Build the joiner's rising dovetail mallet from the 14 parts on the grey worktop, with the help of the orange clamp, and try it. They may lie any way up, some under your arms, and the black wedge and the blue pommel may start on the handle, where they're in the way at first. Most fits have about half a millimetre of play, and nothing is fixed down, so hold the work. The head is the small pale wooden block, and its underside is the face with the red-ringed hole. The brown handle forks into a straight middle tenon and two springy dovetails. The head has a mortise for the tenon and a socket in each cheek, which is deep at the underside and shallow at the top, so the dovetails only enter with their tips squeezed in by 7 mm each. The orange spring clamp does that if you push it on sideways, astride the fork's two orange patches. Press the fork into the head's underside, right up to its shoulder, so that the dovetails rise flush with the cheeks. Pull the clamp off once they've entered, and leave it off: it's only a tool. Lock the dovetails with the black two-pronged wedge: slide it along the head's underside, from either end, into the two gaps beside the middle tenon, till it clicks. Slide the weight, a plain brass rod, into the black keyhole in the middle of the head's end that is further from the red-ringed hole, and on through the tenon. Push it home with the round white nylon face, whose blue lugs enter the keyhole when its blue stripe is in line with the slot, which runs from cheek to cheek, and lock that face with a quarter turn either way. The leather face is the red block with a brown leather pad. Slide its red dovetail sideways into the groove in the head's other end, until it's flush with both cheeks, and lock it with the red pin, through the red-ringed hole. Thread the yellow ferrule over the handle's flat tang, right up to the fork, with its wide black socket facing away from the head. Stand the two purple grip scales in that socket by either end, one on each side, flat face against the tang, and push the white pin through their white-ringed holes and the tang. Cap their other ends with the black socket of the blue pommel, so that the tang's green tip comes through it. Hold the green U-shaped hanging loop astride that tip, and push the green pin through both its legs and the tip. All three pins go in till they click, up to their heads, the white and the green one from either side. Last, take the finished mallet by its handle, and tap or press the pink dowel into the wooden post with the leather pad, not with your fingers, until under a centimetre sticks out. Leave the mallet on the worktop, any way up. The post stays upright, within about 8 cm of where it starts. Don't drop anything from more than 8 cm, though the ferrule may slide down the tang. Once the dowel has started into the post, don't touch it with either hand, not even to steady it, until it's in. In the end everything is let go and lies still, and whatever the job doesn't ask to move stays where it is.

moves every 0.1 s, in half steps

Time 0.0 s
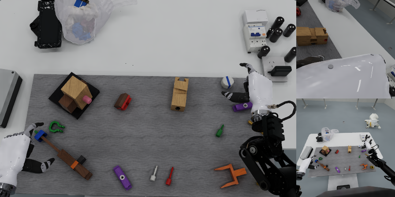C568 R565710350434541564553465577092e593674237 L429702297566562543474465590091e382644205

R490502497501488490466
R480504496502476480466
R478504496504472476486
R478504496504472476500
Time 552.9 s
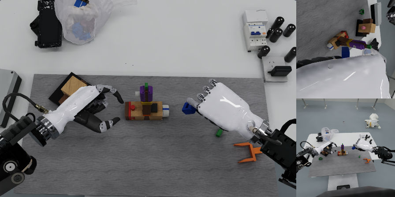C568 R527672314435573520435433535017e609617247 L482667309596524487517485597033e394661234

R479442470514492519490e525524468 L544470494488508481500
R483444469514494517490 L543472492488508481500
R479440466516492519490 L545472492486508481500
R479442470514492519490 L546472494486508483500
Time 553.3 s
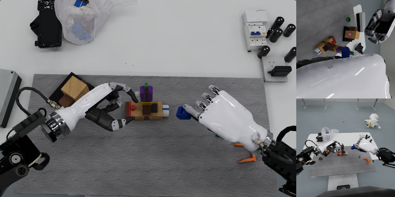C568 R523662307426564522441423526017e613620242 L489662308598511481520492598034e398663238

R482450478511494515490 L547472492488508483500
R484460481509496513490 L545474492490508483500
R485466485509496511490 L541478492491506485500
R489472491507498507490 L534482495491506489500
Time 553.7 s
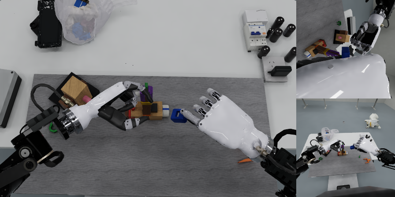C568 R519653303420555523448416518017e615624239 L499657306597498476524498597034e404666242

R496484496505500506490 L528486493495504492500
R498492500 L524492494
R500496502 L519494492e503496510
R498494502 L516494495e499494510
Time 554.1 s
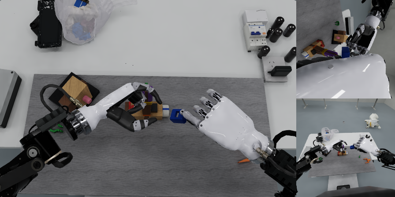C568 R519653302419553524449415517017e615626239 L503656305597495475525500597034e406666244

R498494502e505518489 L512492497500502498500
R498494502e505522487 L512494497
L512496497
L512496497
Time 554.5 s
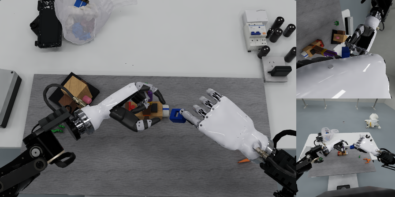C568 R519652302419553524450415516017e615628238 L505656305597494474526500597034e407666245

L510496497
L506496495
Re503514492 L504498498
Re503512492
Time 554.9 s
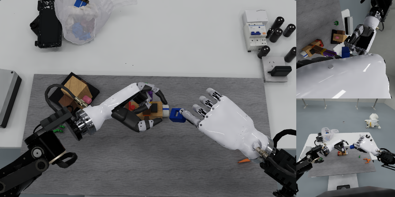C568 R519652302419553524450415516017e616629237 L506655305596494474526500597034e407666246

hold
hold
hold
hold
hold
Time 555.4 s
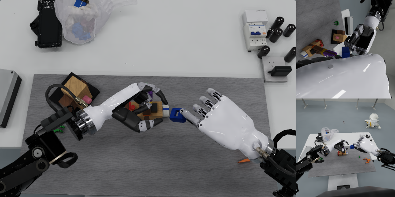C568 R519652303419553524450415516017e616629237 L506655305596494474526500597034e407666246

hold
hold
L514498495
L523498492
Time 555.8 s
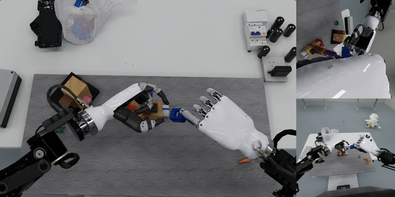C568 R519652303419553524450415516017e616629237 L507656304597494475525500597034e408667246

L527496489
L523496492
L518496494
L514496495e497490512
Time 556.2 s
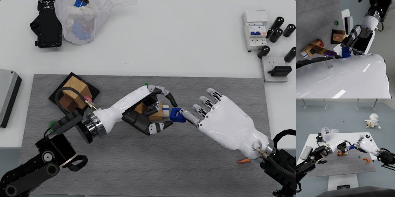C568 R519652303419553524450415516017e616629237 L512655303596494474526500597034e411668248

L512496495e493486515
L508494499
L510496497
L510498497
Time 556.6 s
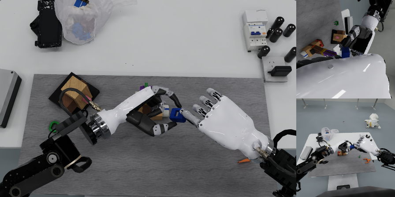C568 R519652303419553524450415516017e616629237 L514655302596494474526500597034e410666249

L508498497
L504498498500502498464
L502500500500500500464e493490507
L500500500500500500477e493490507
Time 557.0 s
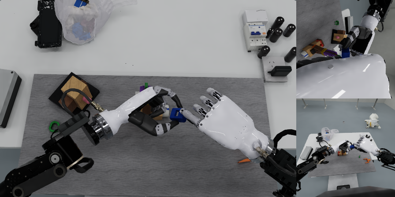C568 R519652303419553524449415517017e616629237 L514655302596494475526500597027e411666250

L500498498500502500477
L500498498500502500477
hold
hold
hold
